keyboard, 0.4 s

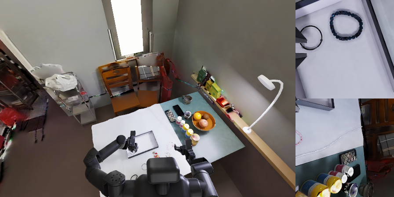R 256 1113 437, -17 57 80, 98 3 18, 107. L -159 1270 427, 0 100 -1, 100 0 2, 18. Camera 1316, -2 77 64, 100 2 0

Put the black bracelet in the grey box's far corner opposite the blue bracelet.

L> d31 r29 s43 q2 z11
